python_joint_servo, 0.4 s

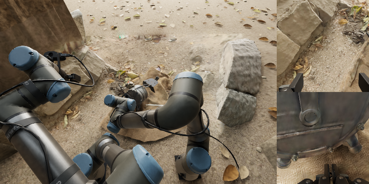R joints -25 -116 -107 -62 65 119, 435 54 28, 29 -42 -86, -78 -62 4, 7. L joints -45 -53 -109 -85 72 40, 373 364 446, 50 2 -87, 2 -100 -1, 88. Camera -121 22 964, 62 -3 -79, -5 -100 0
right.servo_j([-0.428, -2.017, -1.869, -1.089, 1.132, 2.085])
right.gripper.move(0.007)
left.servo_j([-0.782, -0.930, -1.905, -1.489, 1.254, 0.698])
left.gripper.move(0.088)

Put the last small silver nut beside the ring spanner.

right.servo_j([-0.428, -2.007, -1.865, -1.098, 1.131, 2.084])
right.gripper.move(0.000)
